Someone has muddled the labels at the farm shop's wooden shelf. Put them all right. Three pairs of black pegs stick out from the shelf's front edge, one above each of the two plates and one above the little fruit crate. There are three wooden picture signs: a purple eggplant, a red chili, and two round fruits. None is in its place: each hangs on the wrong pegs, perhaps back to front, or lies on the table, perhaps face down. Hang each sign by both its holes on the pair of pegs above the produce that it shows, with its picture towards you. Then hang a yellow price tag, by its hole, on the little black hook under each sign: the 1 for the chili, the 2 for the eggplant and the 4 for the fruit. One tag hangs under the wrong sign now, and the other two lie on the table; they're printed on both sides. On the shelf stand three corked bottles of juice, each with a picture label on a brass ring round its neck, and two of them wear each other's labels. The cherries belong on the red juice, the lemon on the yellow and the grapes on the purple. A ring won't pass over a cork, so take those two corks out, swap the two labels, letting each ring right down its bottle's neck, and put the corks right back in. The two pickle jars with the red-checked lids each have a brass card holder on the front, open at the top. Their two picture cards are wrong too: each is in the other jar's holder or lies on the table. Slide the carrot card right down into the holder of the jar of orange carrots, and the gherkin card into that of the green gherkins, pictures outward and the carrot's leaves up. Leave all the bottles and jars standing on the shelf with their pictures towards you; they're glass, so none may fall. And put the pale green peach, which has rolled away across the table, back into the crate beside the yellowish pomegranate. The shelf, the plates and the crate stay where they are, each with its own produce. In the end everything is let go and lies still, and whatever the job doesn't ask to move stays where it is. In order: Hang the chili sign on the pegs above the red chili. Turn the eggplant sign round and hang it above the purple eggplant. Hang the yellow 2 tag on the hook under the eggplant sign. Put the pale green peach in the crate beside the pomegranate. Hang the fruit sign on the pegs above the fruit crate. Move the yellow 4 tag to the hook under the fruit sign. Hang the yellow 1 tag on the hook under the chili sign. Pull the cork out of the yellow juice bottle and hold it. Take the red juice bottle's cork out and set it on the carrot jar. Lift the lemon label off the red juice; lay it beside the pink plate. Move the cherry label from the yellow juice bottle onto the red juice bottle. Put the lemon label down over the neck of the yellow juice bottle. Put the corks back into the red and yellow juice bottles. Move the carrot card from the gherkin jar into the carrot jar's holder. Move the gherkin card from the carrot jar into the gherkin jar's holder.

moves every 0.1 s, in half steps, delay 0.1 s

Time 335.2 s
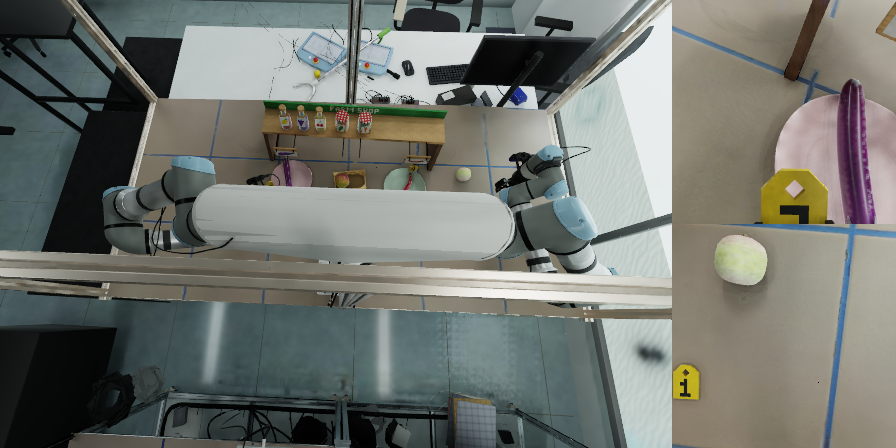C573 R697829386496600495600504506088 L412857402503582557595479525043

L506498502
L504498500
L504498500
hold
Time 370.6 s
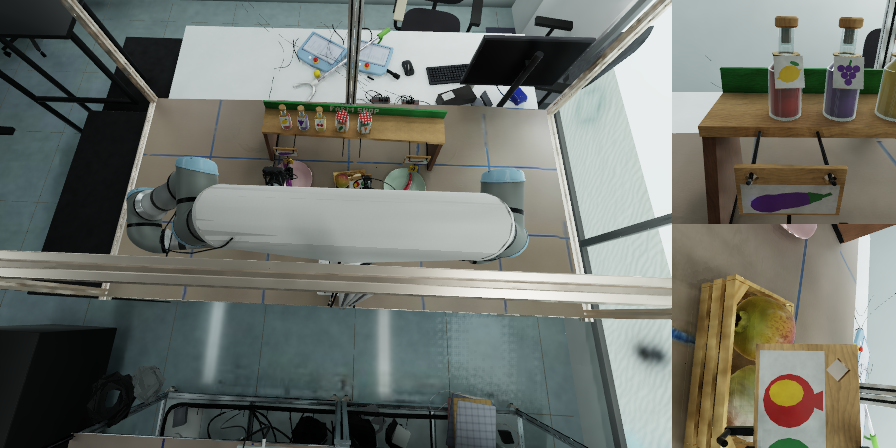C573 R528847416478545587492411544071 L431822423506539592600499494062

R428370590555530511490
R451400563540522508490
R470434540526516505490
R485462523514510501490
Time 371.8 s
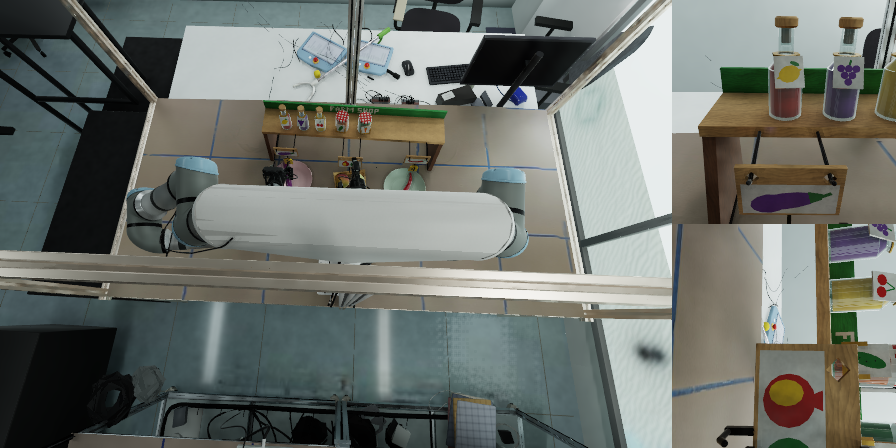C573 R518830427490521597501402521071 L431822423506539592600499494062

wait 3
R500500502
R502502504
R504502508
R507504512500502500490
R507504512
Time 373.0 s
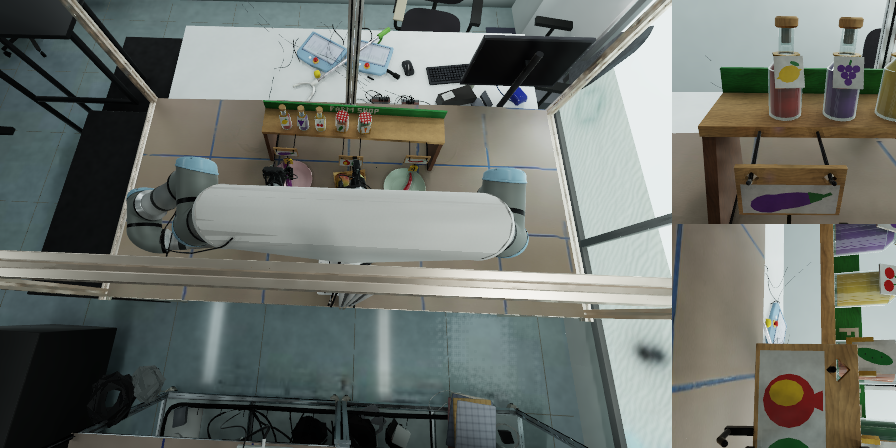C573 R520831429491521597500402522071 L431822423506539592600499494062

R500500508
R500500508
R500500508
R500502508
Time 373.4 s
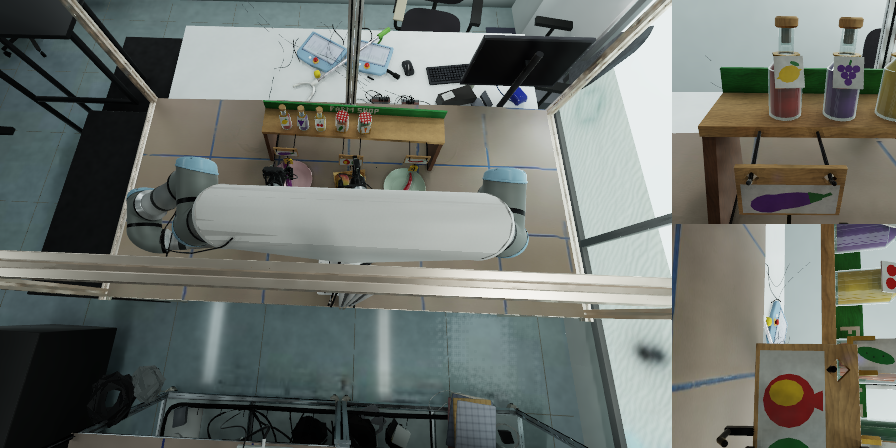C573 R520831430491522597500402522071 L431822423506539592600499494062

R500502508
R500502508
R500502508
R500502506
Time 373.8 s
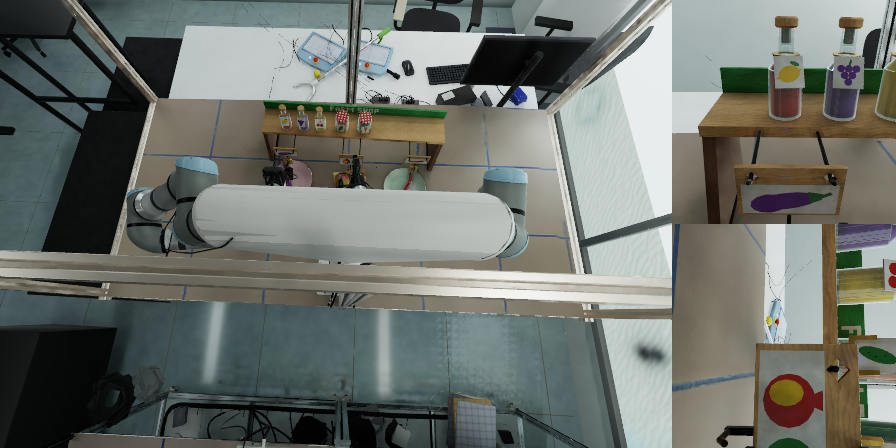C573 R520832431491522597500402522071 L431822423506539592600499494062

R500502506
R500502506502500500490
R500502506504500500490
R500502506
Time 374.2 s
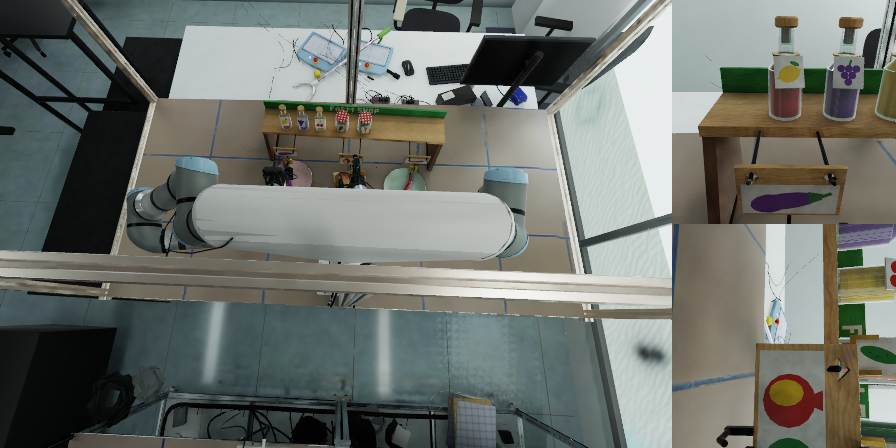C573 R520832432491522597500402522071 L431822423506539592600499494062

R500500506
R500500504
hold
hold
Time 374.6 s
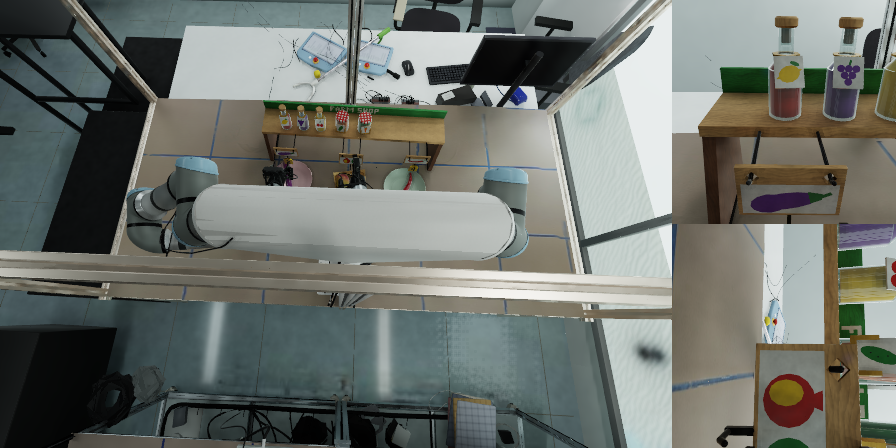C573 R520833433491520598500402520071 L431822423506539592600499494062

hold
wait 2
R500500504504500500490
R500502506
R500504510508500500490
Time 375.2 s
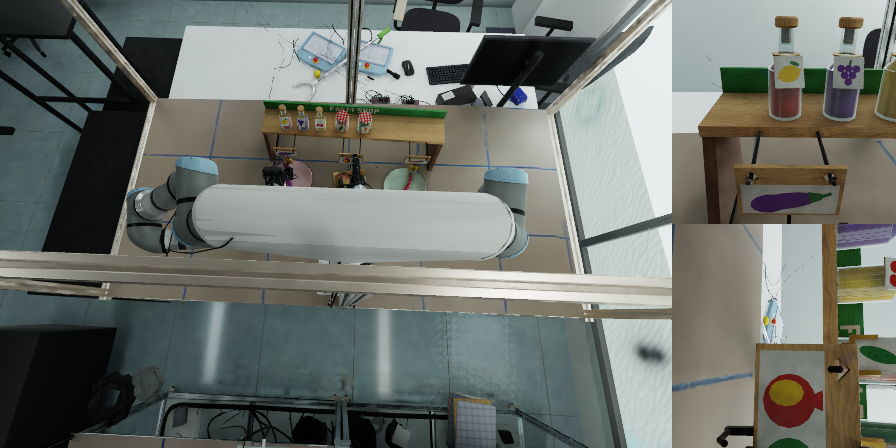C573 R520832433491519598500402519071 L431822423506539592600499494062

R500506510508500500490
R500506508508500500490
R500504508506500500490
R500504508506500500490
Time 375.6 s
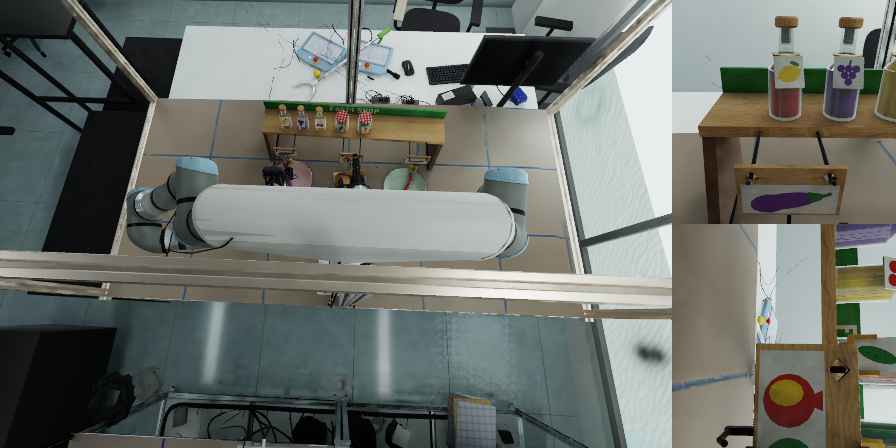C573 R520833434491516598500401516071 L431822423506539592600499494062

R500502510506500500490
R500502510506500500490
R500502510506500500490
R500502508506500500490
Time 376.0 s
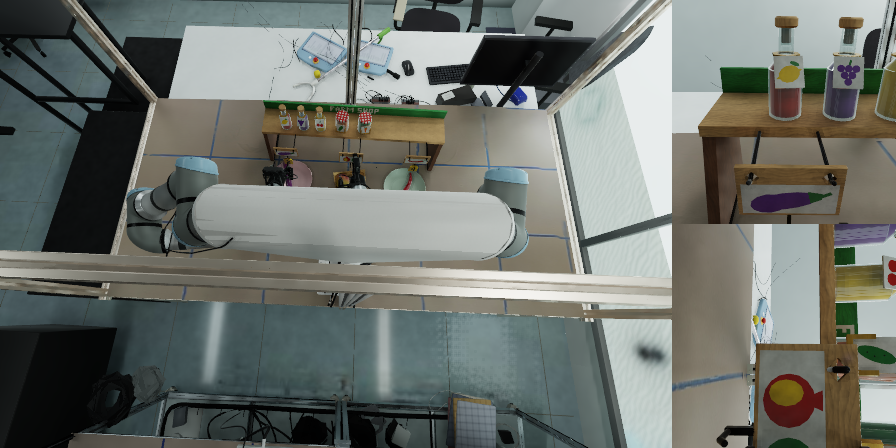C573 R520833435491514599500401514071 L431822423506539592600499494062

R500502508506500500490
R500502508
R500502508506500500490
R500502508
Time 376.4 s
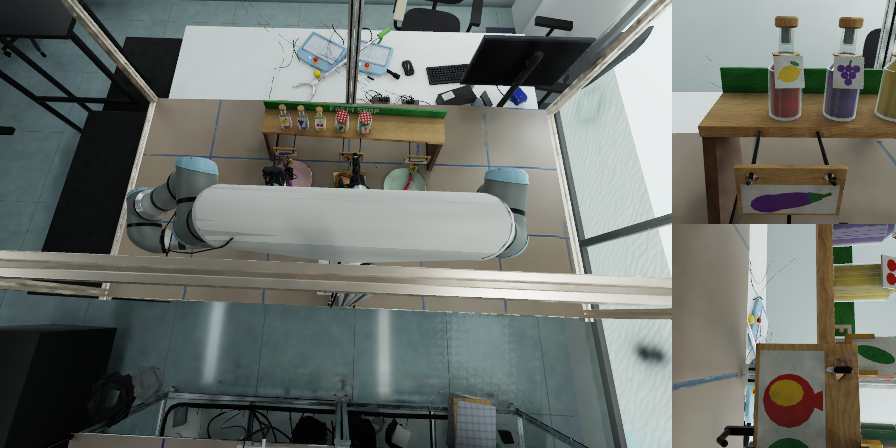C573 R520833436491511599500401511071 L431822423506539592600499494062

R500502508506500500490
R500502508
R500502508506500500490
R500500508
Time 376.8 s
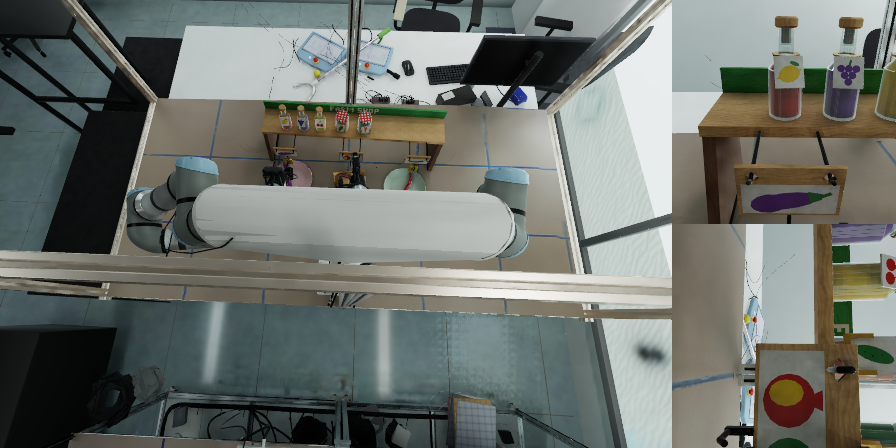C573 R520834437492509599500400509071 L431822423506539592600499494062

R500500506
hold
R500500502502500500517
R500500500502500500517
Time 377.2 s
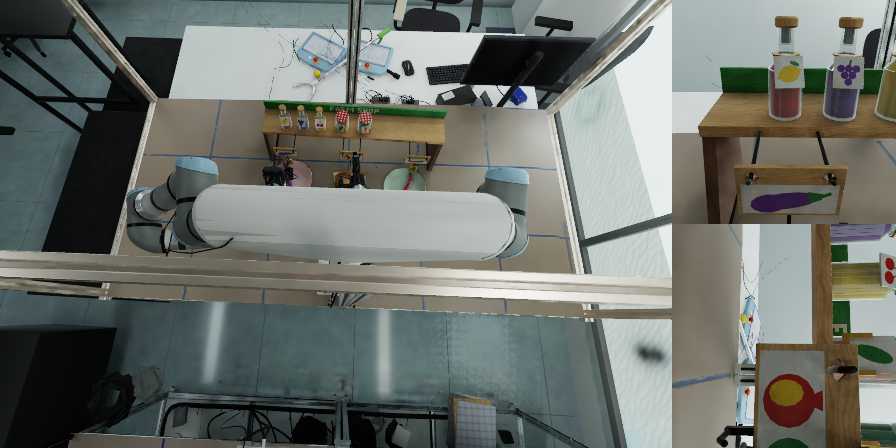C573 R520834438492508599500400508071 L431822423506539592600499494062

R500500500502500500517
R500500498500500500517
R500502498500498500516
hold
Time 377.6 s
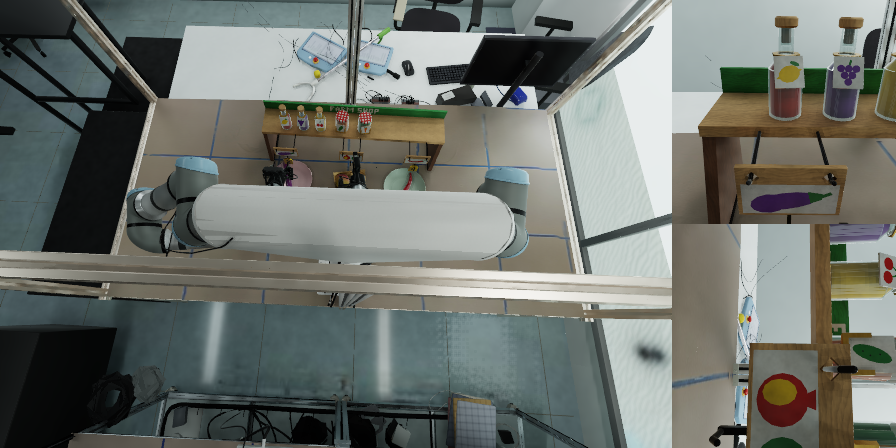C573 R520834438492507599500400507088 L431822423506539592600499494062

hold
hold
R504500496498500502500
R517490485497502510500
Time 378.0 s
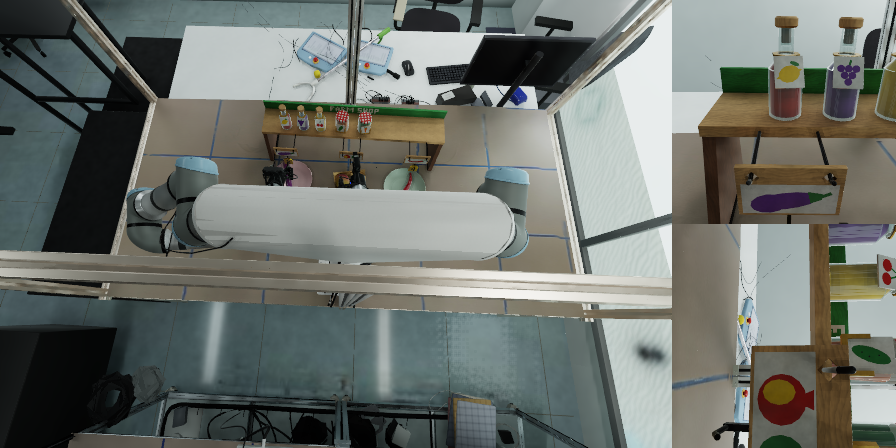C573 R520834438491507599500400507088 L431822423506539592600499494062

R535476470493504522500
R554456453492506534500
R573438440490508547500
R587422434489510553500
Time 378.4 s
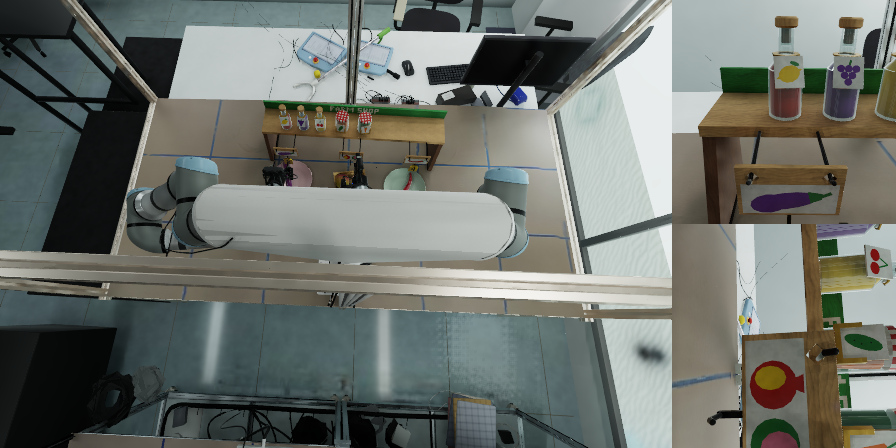C573 R525831434492509599510401510088 L431822423506539592600499494062

R593414431489510555500
R587416438490510551500
R570430452492508540500
R548450468495506526500
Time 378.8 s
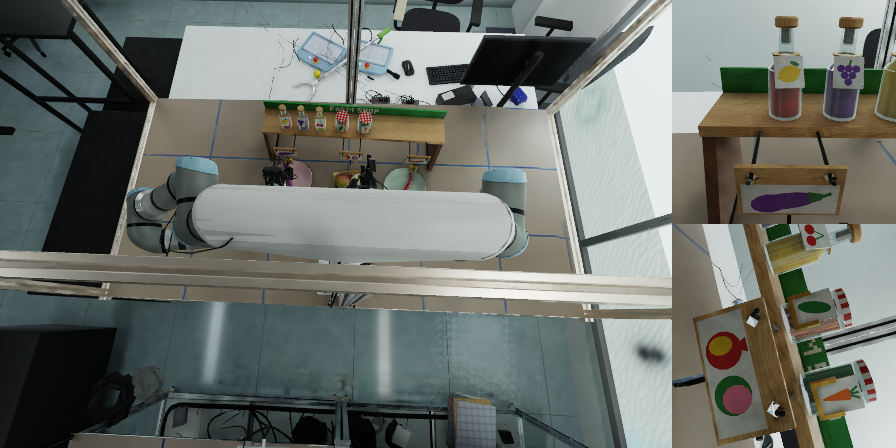C573 R535821426493512599531406513088 L431822423506539592600499494062

R529468481497504516500
R515482489498502508500
R506490496
R502494498
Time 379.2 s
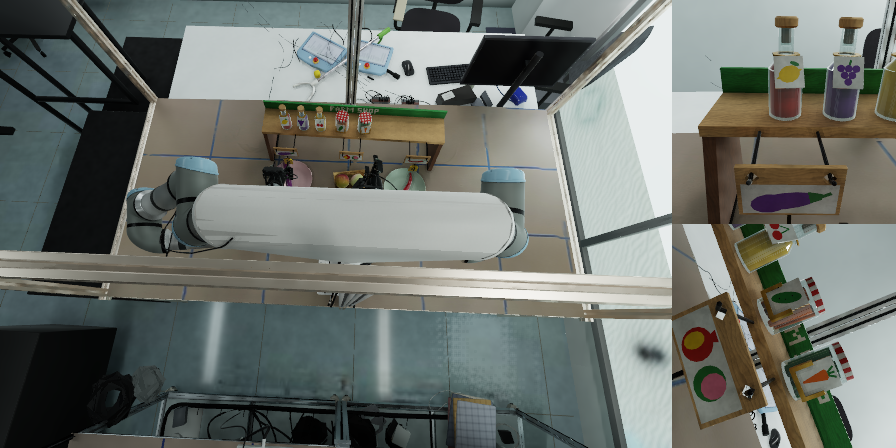C573 R539818424494513599537408514088 L431822423506539592600499494062

R500496500
hold
R502500500
R506506500500500504500
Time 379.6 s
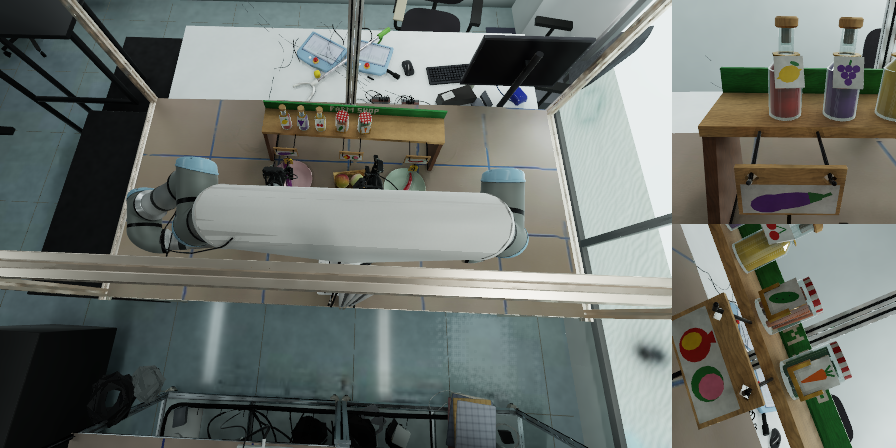C573 R539817424494513599538409514088 L431822423506539592600499494062

R514514499498502510500
R524526501497504518500
R536540500495506526500
R546552502494506532500
R558562501492508538500
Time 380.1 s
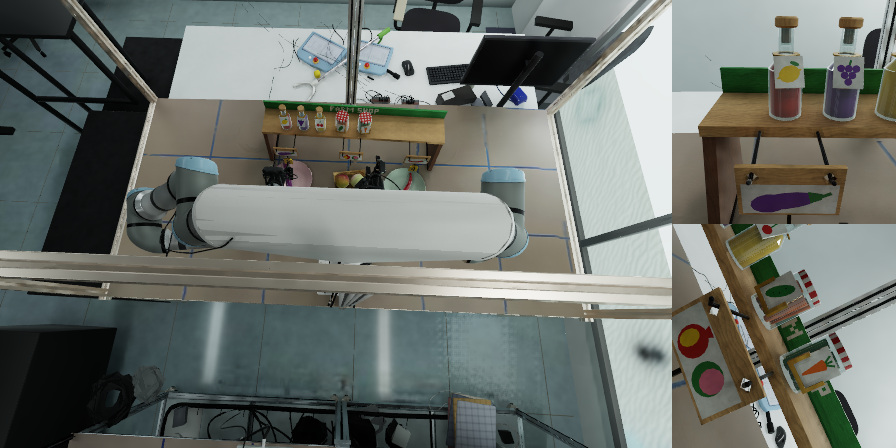C573 R542820424494514599546412515088 L431822423506539592600499494062

R568570503492510544500
R578574504492512550500
R588580504491514555500
R596584503491516559500
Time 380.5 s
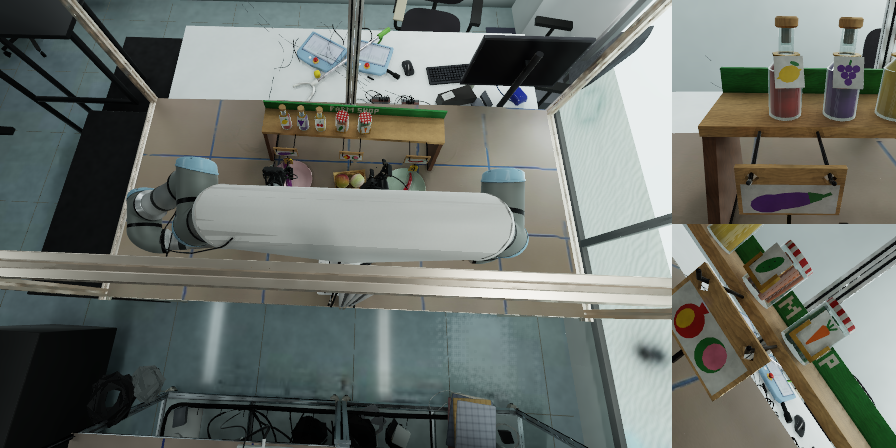C573 R550828424496516599562423515088 L431822423506539592600499494062

R604586501491516561500
R610586501491518563500
R614584500491520563500
R618582498491520565500
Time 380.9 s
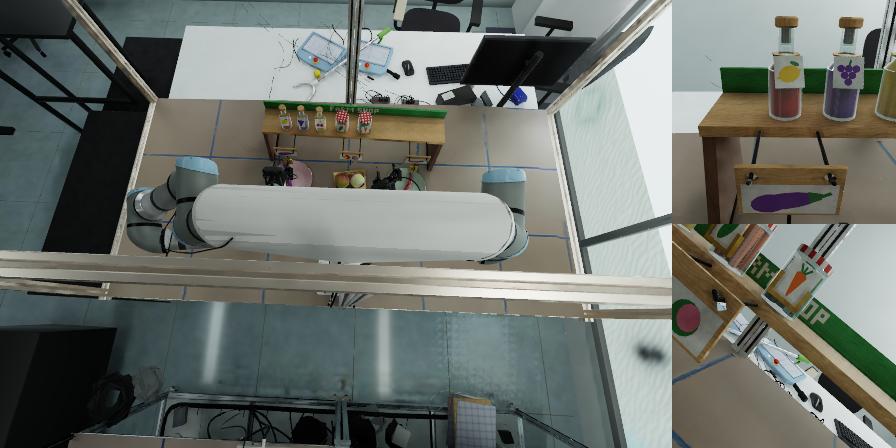C573 R562838424498519598581442513088 L431822423506539592600499494062

R620580498493522562500
R620576496493522560500
R618570496493522558500
R614564496495520556500
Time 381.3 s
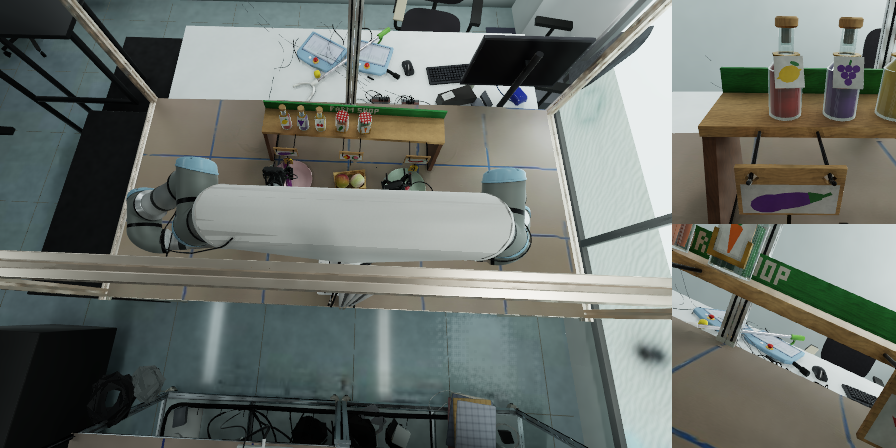C573 R576847423501522598594466506088 L431822423506539592600499494062

R608558497495520552500
R600552497496518548500
R590544496498518542500
R578538496498514536500
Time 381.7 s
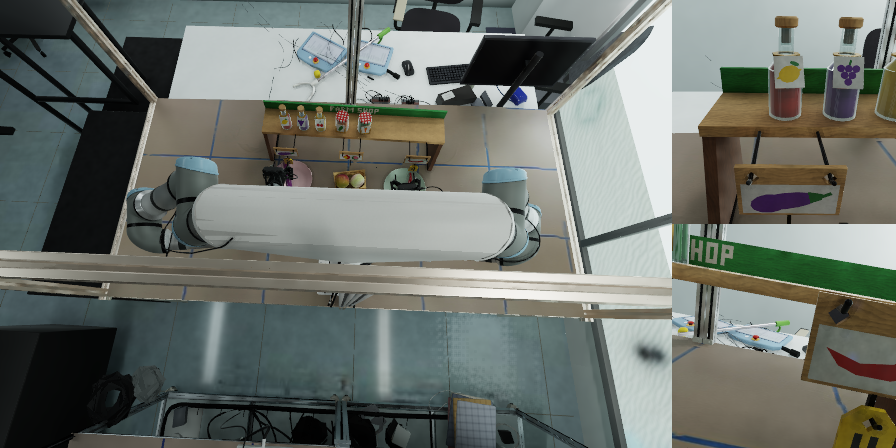C573 R588854422504525597599487499088 L431822423506539592600499494062

R564530497499512528500
R548524500499508520500
R532516500499506512500
R520510501500504506500
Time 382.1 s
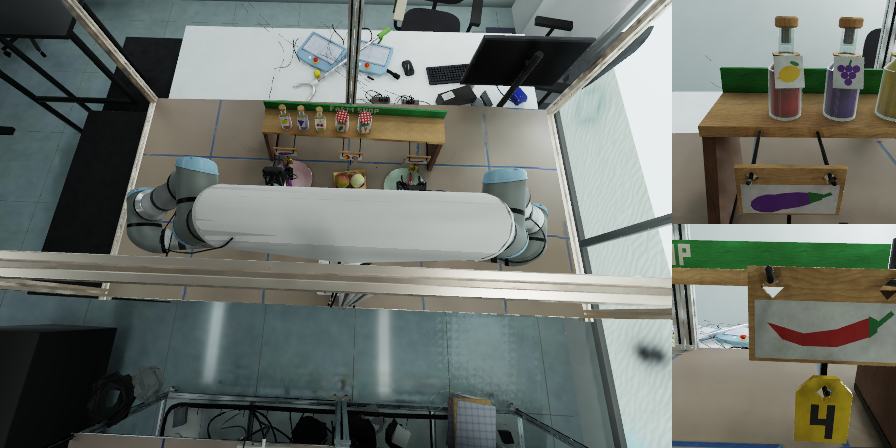C573 R595857422506526596600499494088 L431822423506539592600499494062

R512506501
R508504502
R506502502
R504502502
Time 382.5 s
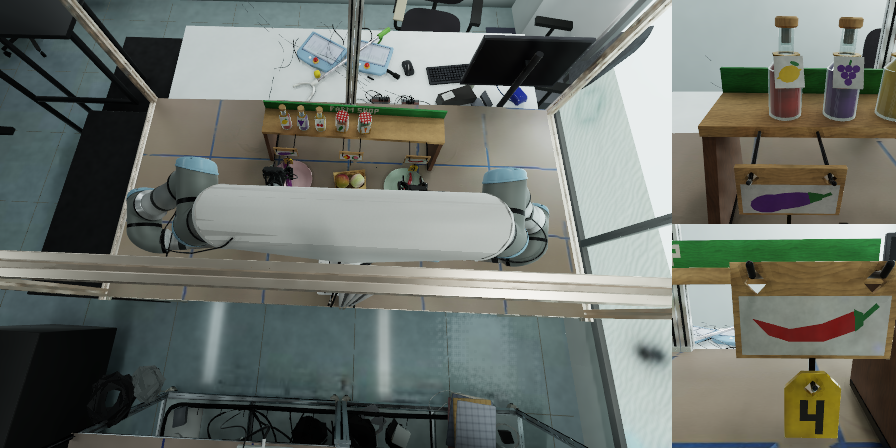C573 R596858422506526596600500493088 L431822423506539592600499494062

R504502502
hold
hold
hold
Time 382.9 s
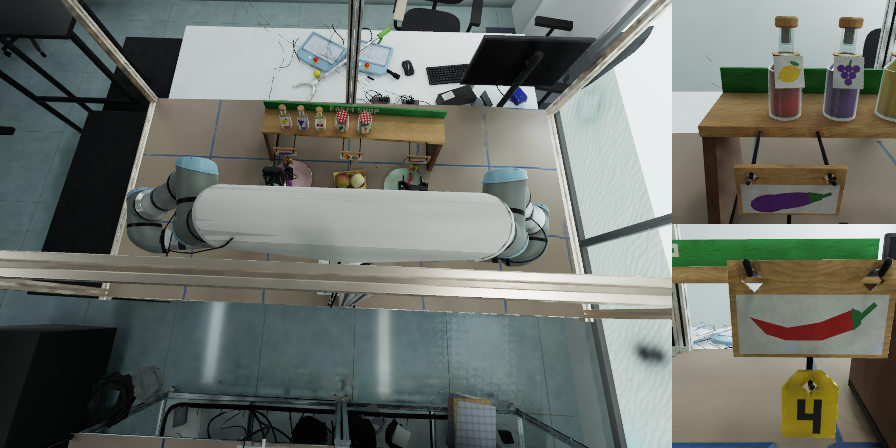C573 R597858422507526596600500493088 L431822423506539592600499494062

hold
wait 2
R500498508500500500475
R501496518500500500475
R503494526500500500475
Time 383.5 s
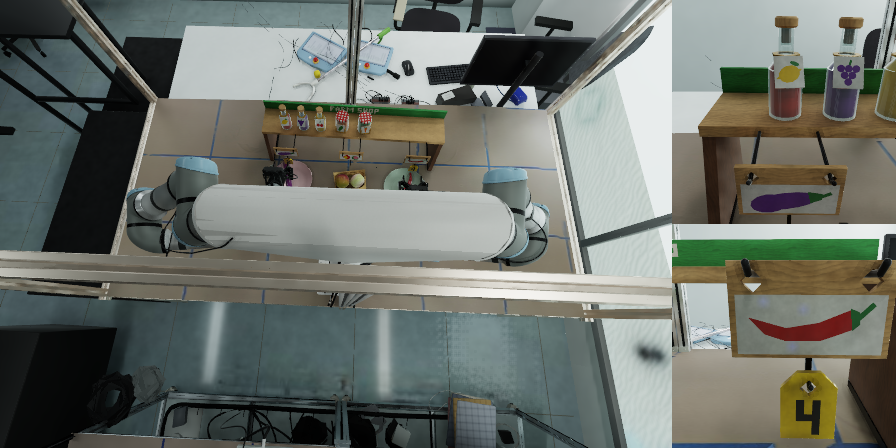C573 R597858422507525597600499493088 L431822423506539592600499494062

R504494532
R506494534500502500482
R506494536
R503496530
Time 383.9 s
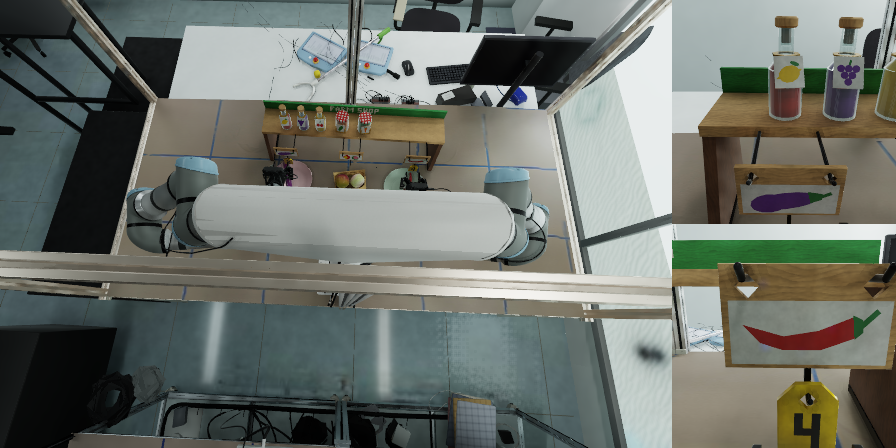C573 R598857426507525597600499493063 L431822423506539592600499494062

R501498526
R501498520
R501500516
R501500514
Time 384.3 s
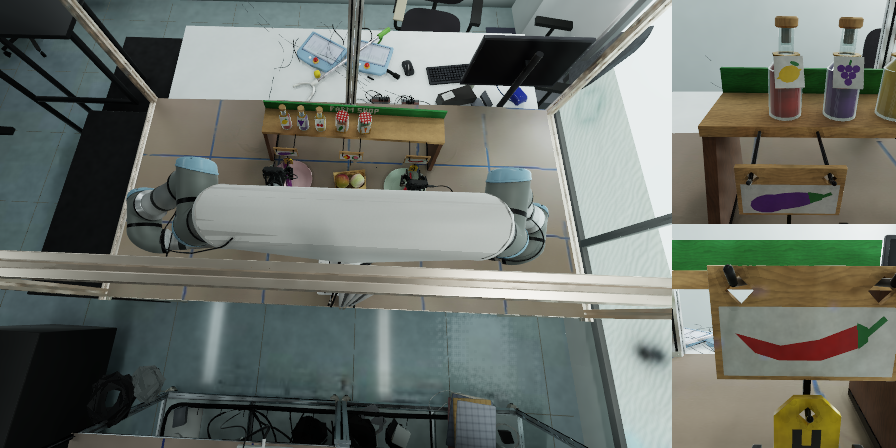C573 R598857429508525596600499492063 L431822423506539592600499494062

R499502514
R498502510
R498502506
R498502504500500500468
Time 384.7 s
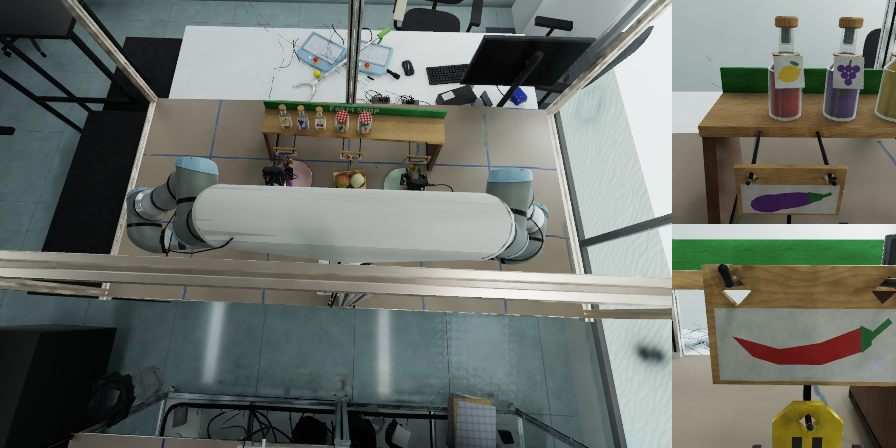C573 R599857431508525596600499492063 L431822423506539592600499494062

R498500502500500500468
R498500500500500500468
hold
R500500500500500500475
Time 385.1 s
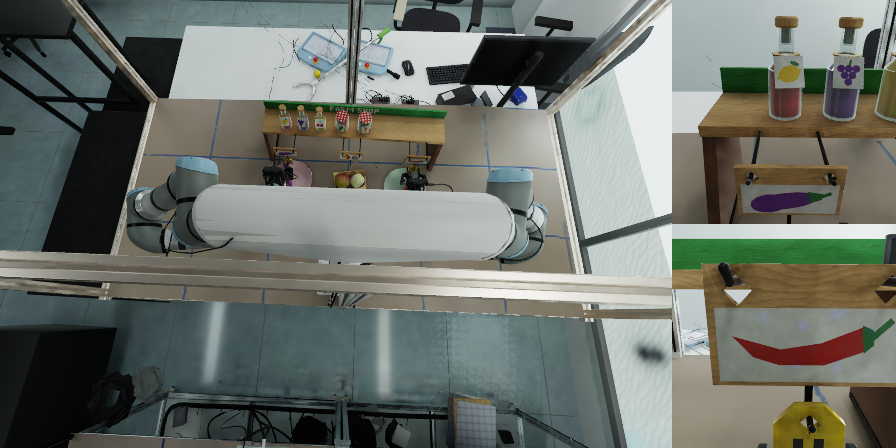C573 R598857431508525596600499492044 L431822423506539592600499494062

R500500500500500500487
R500500500498500500487
R500500500498500500487
hold
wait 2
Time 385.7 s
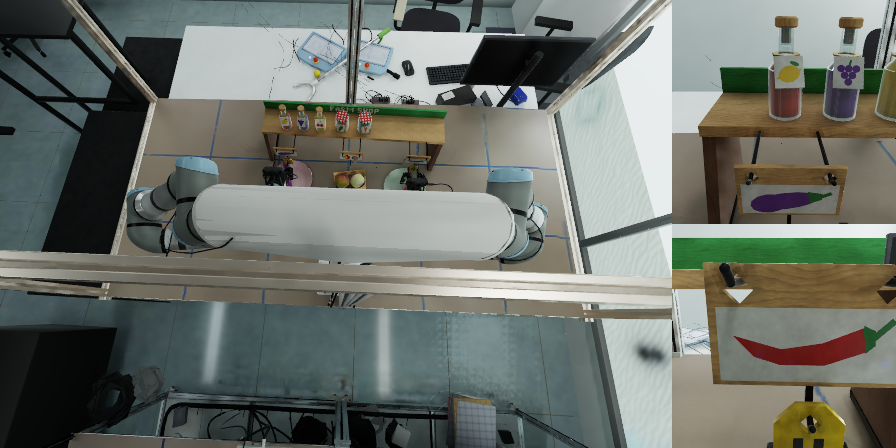C573 R598857431508526596600499492044 L431822423506539592600499494062

hold
R500498498
hold
R500496498502498500490
R500494496
R500494492
R499496488
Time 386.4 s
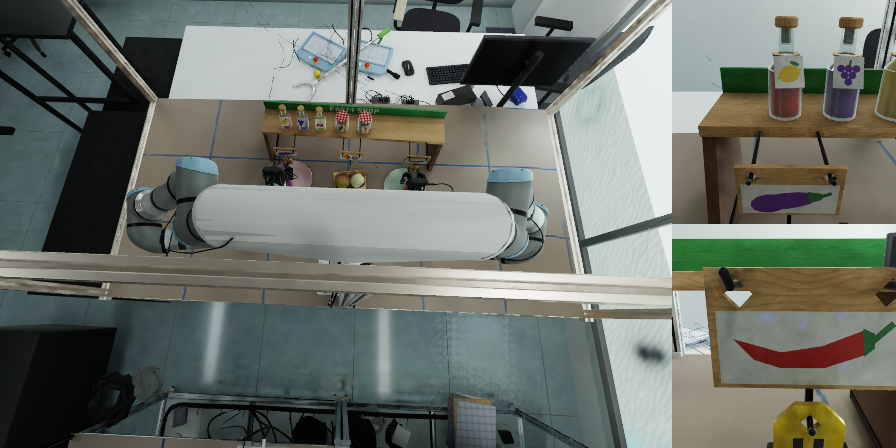C573 R598856431507526596600499493044 L431822423506539592600499494062

R499498486
R497498484
R497496484
R497496484
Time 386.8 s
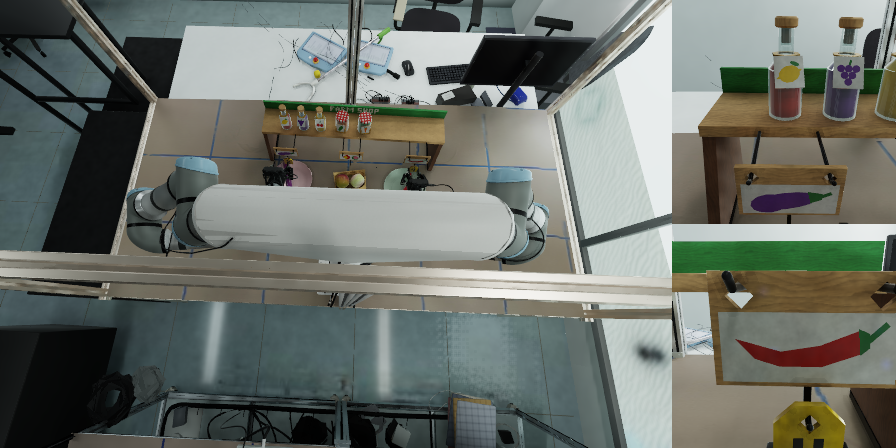C573 R598856429507525596600499493044 L431822423506539592600499494062

R499494486
R499494486
R499494486
R497494486
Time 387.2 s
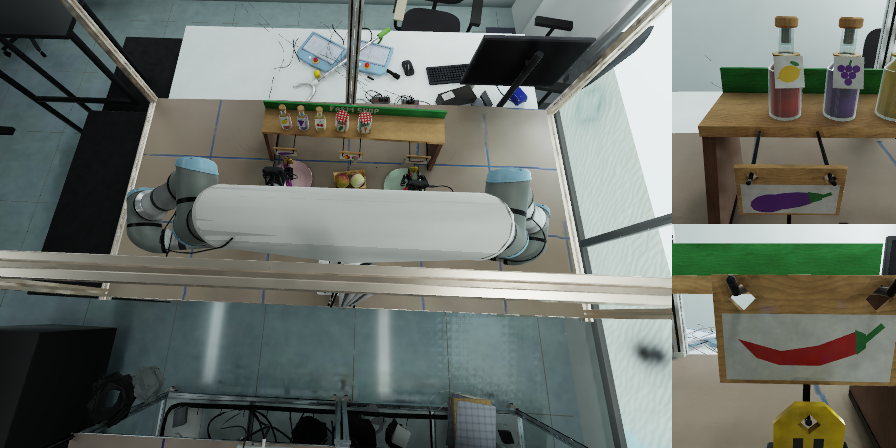C573 R598855428507525596600499493044 L431822423506539592600499494062

R497494488
R497494488
R497494488
R499494488
